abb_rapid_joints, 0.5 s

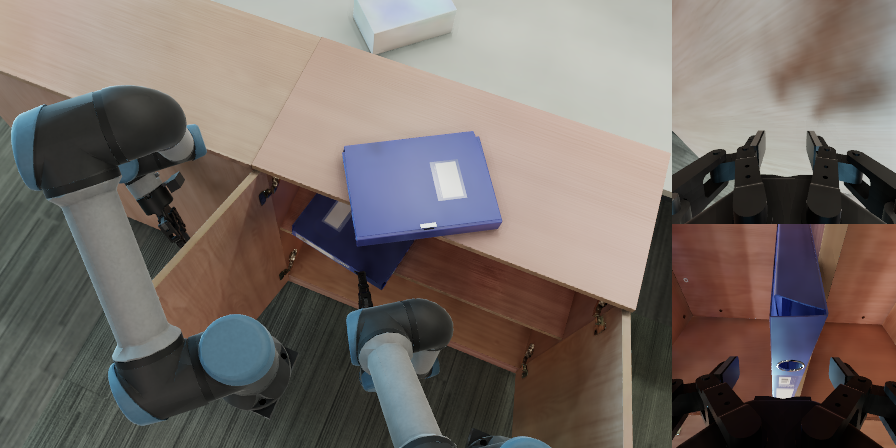R joints -145 38 56 -272 -95 88, 392 161 -383, 87 50 -3, -1 -5 -100, 85. L joints -137 -36 100 -103 -104 96, 232 574 -152, -39 -69 -61, -54 -37 76, 40. Camera -133 15 1213, 37 16 -91, 39 -92 0
T_ROB_R: MoveAbsJ [-144.7,38.1,55.6,-271.8,-95.3,87.8], vmax, fine, tool0;
T_ROB_R: g_MoveTo 84.9;
T_ROB_L: MoveAbsJ [-136.6,-36.0,100.4,-103.3,-103.6,96.1], vmax, fine, tool0;
T_ROB_L: g_MoveTo 40.0;

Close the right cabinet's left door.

T_ROB_R: MoveAbsJ [-146.7,40.6,47.7,-268.4,-94.5,90.0], vmax, fine, tool0;
T_ROB_R: g_MoveTo 85.0;
T_ROB_L: g_MoveTo 39.8;
